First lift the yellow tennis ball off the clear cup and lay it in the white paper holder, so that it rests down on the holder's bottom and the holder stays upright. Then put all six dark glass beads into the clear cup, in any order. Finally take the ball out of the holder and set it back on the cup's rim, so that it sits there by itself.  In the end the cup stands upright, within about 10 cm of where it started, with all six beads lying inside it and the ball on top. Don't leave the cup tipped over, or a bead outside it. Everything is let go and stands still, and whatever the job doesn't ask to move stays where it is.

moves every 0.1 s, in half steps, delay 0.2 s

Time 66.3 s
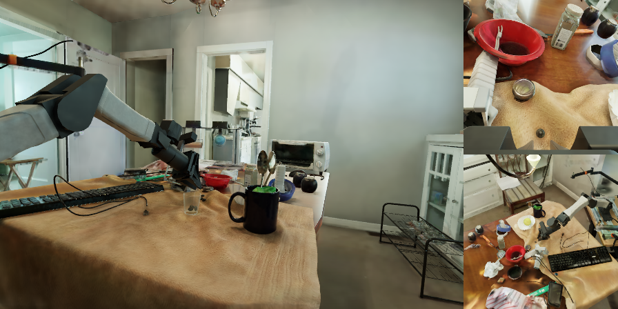C505 R470551449558555561581473448021

R505500496
R504500498
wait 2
R510510507501502498500
R515518513
R519526519503502500500
R515532513502502501500
R512532507
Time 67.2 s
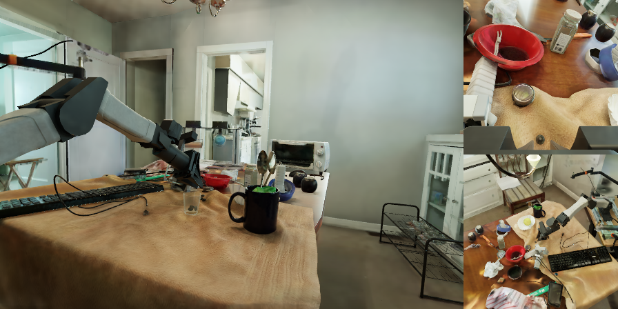C505 R472551452559552562580473446021

R511528498
R508524496
R508526493
R505530494496500502500
R505530494
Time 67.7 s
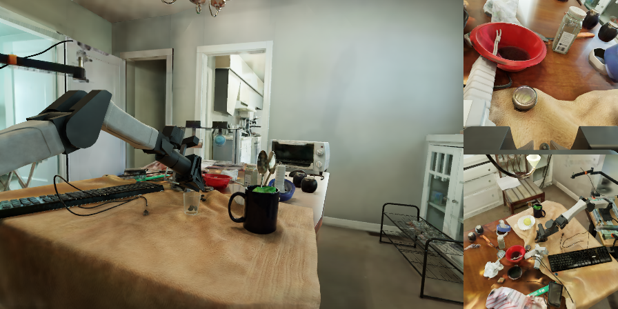C505 R473554453559551562580473446021

R506526495
R505520496
R505514496
R507510498
R507510498
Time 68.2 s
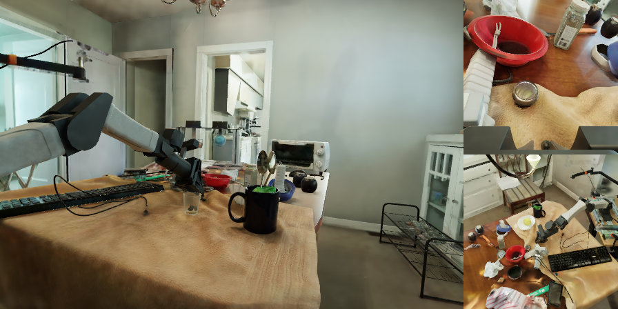C505 R472557453559553561580473447021

R505510496
R504508498
R500508500
R497508500
R494506501
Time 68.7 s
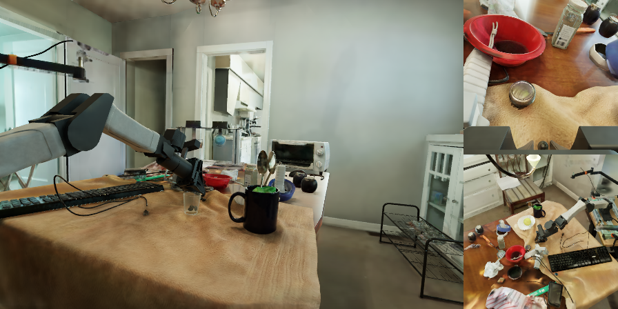C505 R474558452559553561580473446021

R494506501
R496506499
R496506499
R496506499
R496506499
R497506498
